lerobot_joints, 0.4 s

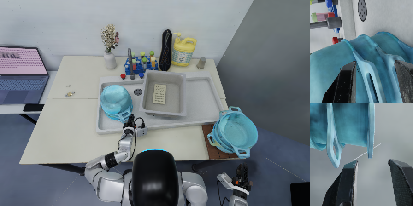R joints 44 -4 -76 -14 -29 -51 11, 65 -395 185, 90 -43 0, 1 1 100, 23. L joints -31 39 -54 -33 69 61 -43, 341 93 99, 91 -11 -39, -39 5 -92, 32. Camera -21 27 868, 51 -7 -86, -4 -100 5
{"right_j1.pos": 44.0, "right_j2.pos": -3.8, "right_j3.pos": -75.8, "right_j4.pos": -14.3, "right_j5.pos": -29.1, "right_j6.pos": -51.4, "right_j7.pos": 11.2, "right_grip.pos": 28, "left_j1.pos": -30.7, "left_j2.pos": 38.8, "left_j3.pos": -54.2, "left_j4.pos": -33.1, "left_j5.pos": 68.8, "left_j6.pos": 61.4, "left_j7.pos": -43.4, "left_grip.pos": 39}

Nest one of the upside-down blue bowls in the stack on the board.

{"right_j1.pos": 44.0, "right_j2.pos": -3.8, "right_j3.pos": -75.8, "right_j4.pos": -14.3, "right_j5.pos": -29.1, "right_j6.pos": -51.4, "right_j7.pos": 11.2, "right_grip.pos": 29, "left_j1.pos": -30.1, "left_j2.pos": 36.8, "left_j3.pos": -58.9, "left_j4.pos": -34.9, "left_j5.pos": 86.8, "left_j6.pos": 71.9, "left_j7.pos": -55.7, "left_grip.pos": 39}
